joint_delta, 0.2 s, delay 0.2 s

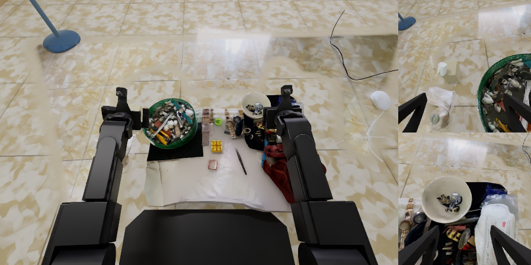R joints -6 6 0 -87 1 -1 40, 603 -252 149, 80 -10 -59, -3 -99 12, 66. L joints 6 -8 1 85 -1 0 -35, 609 272 146, 83 10 -55, 2 -99 -15, 99. Torso joints 210. Base. Camera 217 23 665, 50 0 -87, -1 -100 0

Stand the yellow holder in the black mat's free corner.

R501407551489560450663502
